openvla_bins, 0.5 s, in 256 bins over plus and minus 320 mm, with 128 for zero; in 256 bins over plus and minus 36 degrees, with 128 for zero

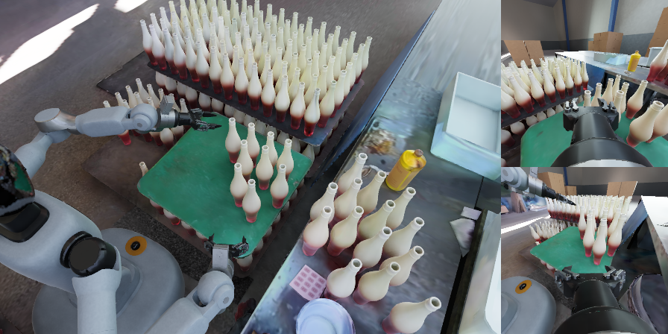R -77 241 1153, 4 -30 95, 100 5 -3, 102. L -138 -190 1342, 84 -3 54, 38 75 -55, 62. Camera 1271, 0 -59 -81

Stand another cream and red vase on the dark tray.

128 128 128 128 128 128 255 149 127 142 128 128 128 154
